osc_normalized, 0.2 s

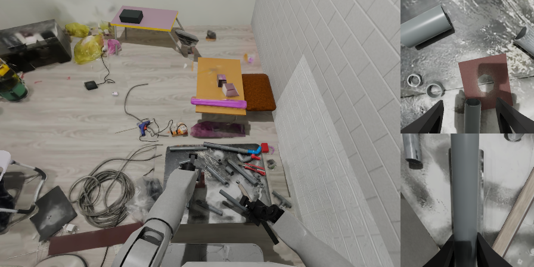R 330 -174 69, 24 37 -90, 84 -55 0, 21. L 510 107 86, 26 -5 -96, -14 -99 1, 54. Base. Camera 160 58 1126, 50 1 -86, 1 -100 0

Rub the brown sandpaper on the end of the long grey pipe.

[0.003, -0.009, 0.001, 0.000, 0.000, 0.000, 1.00, 0.000, 0.000, 0.000, 0.000, 0.000, 0.000, -0.21, 0.000, 0.000, 0.000]
